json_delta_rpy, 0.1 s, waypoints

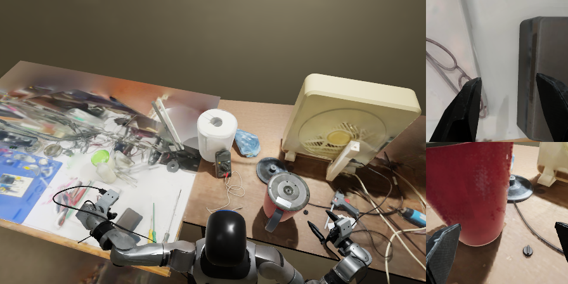R 159 -346 149, 82 50 -27, 50 -86 -6, 82. L 153 466 80, 33 -1 -94, -44 -89 -14, 44. Camera -141 33 1043, 57 3 -82, 6 -100 0

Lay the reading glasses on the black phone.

{"right": {"position": {"x": 0.0, "y": 0.2, "z": 0.3}, "rotation": {"roll": 0.0, "pitch": -0.1, "yaw": 0.1}}, "left": {"position": {"x": 12.0, "y": 32.3, "z": 11.5}, "rotation": {"roll": -3.3, "pitch": -9.8, "yaw": 19.0}}}
